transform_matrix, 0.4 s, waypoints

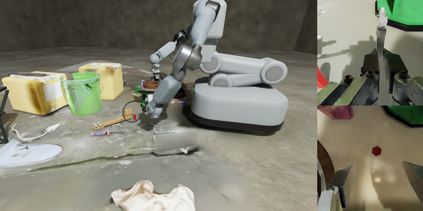R 396 -247 102, -13 22 -97, 87 50 0, 61. L 383 184 71, 43 -79 -44, -88 -48 0, 7. Camera 43 1275 603, 20 -89 -40, -98 -22 0
right matrix: -0.480 0.868 -0.132 0.396 0.838 0.497 0.223 -0.247 0.259 -0.004 -0.966 0.102; gripper: 0.061
left matrix: 0.210 -0.878 0.430 0.383 -0.382 -0.478 -0.791 0.184 0.900 0.002 -0.436 0.071; gripper: 0.007

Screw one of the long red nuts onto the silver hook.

right matrix: -0.359 0.928 -0.096 0.391 0.897 0.372 0.238 -0.240 0.257 0.000 -0.966 0.064; gripper: 0.036
left matrix: 0.211 -0.878 0.430 0.383 -0.384 -0.479 -0.790 0.184 0.899 0.002 -0.438 0.071; gripper: 0.000
